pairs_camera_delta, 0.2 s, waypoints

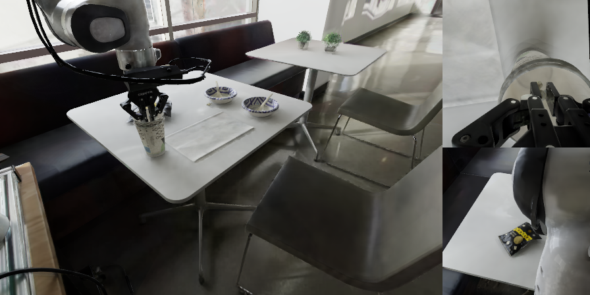R -208 -67 699, 1 82 57, -81 34 -47, 14. Camera 442, -1 -82 -57

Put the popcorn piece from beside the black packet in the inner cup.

position x=+0 y=+0 z=+0 rotation rx=-0.1 ry=+0.0 rz=+0.0 grip=-11
